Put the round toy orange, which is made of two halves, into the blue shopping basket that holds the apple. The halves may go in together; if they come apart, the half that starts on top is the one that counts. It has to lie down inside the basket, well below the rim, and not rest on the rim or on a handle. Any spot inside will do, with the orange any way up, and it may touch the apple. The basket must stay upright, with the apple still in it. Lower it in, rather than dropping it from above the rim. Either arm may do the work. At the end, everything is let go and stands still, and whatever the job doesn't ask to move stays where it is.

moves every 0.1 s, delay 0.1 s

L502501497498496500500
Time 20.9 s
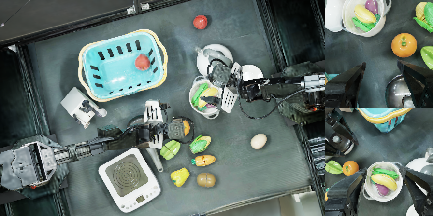C586 R534835286428568513531516594061 L510850264550581530508530405061

L505503494495492500500
L511504489491485500500
L517503485489480499500
L520504482487477499500
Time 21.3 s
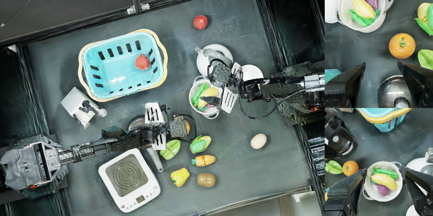C586 R534835286428568513531516594061 L511853263544585529521522405061

L522505481486476498500
L522506483486476498500
L521507484487477498500
L516513490491485499500
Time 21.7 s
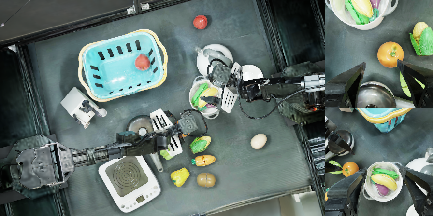C586 R534835286428568513531516594061 L517856257537589526549505413061

L511519497495491501500
L506520505498495501500
L502520511499497501500
L498517515500498502500
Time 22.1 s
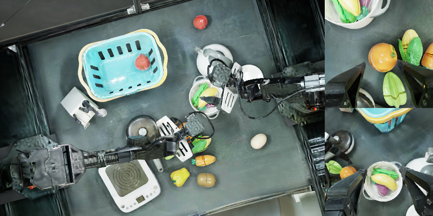C586 R534835286428568513531516594061 L522861253536591523557499418061

L501510512
L503502506
L504498504
L504495504
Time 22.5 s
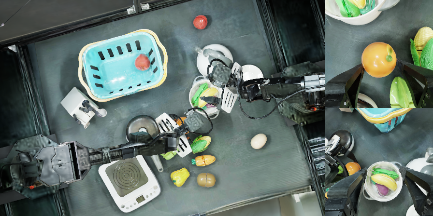C586 R534835286428568513531516594061 L521867255533592523558500419061

L504494504
L504494504
L504494504
L504495504
L503495504
L503496503
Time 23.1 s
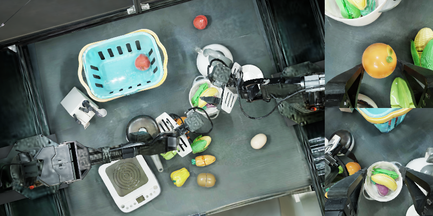C586 R534835286428568513531516594061 L521866256533591524558500419061

L501497502
L501497500
L501497500
L501498500
L501497500
L500498500
hold
L500499503
L499499506
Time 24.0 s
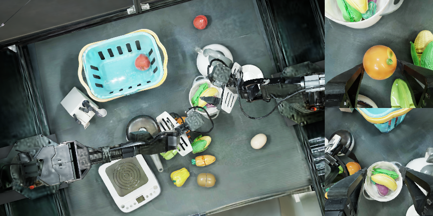C586 R535835286428568513531516594061 L522866257534591524558500419061

L498499509
L498499510
L499499507
L500499504
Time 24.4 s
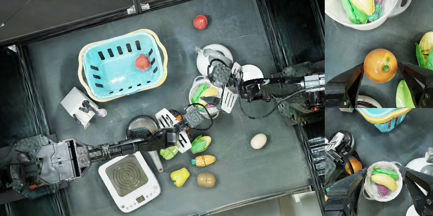C586 R535835286428568513531516594061 L521866259533591524558500419061

L501499502
hold
hold
hold
